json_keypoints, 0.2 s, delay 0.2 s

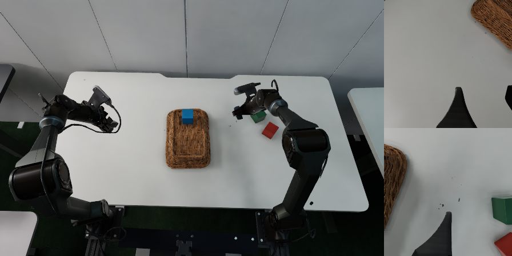R 453 -234 114, 34 12 -93, 36 -93 2, 81. L 337 314 211, 35 -32 -88, -69 -72 -1, 56. Camera -104 -11 970, 48 1 -88, 3 -100 0
{"right": {"points": [412.0, -248.3, 225.9, 434.5, -187.2, 113.0, 471.3, -281.7, 114.8]}, "left": {"points": [295.0, 352.2, 316.6, 310.3, 286.2, 210.4, 363.1, 341.4, 211.2]}}

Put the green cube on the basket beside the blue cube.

{"right": {"points": [419.2, -301.4, 220.8, 436.5, -237.6, 108.4, 480.2, -329.7, 109.1]}, "left": {"points": [295.2, 352.2, 316.6, 310.4, 286.2, 210.4, 363.3, 341.4, 211.2]}}
